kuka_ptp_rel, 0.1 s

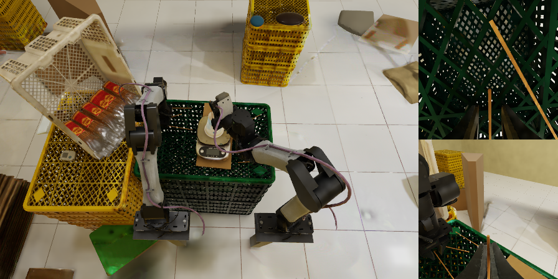R joints 36 91 43 40 0 -1, 386 45 229, 81 58 -13, 58 -81 2, 2. L joints 4 130 97 -57 0 -77, 429 259 13, 0 0 -100, 99 -17 0, 19. Camera -142 39 958, 46 2 -89, 2 -100 -1

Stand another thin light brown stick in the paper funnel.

R: PTP_REL {A1 -0.12, A2 0.89, A3 -0.75, A4 1.61, A5 -0.33, A6 -0.15}
R: GRIP(1.8)
L: PTP_REL {A1 0.01, A2 0.09, A3 0.11, A4 -0.01, A5 0.00, A6 0.01}
L: GRIP(18.5)
